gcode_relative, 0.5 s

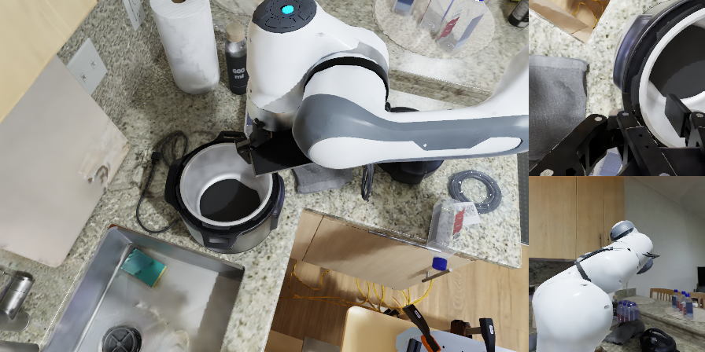R 554 -329 422, -1 0 -100, 87 50 -1, 36. Camera 485 -5 1014, 11 -44 -89, -96 -27 1

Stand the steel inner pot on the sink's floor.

G91 G1 X0.8 Y-2.2 Z-39.0 A0.2 B-0.1 C-0.2 S36.6
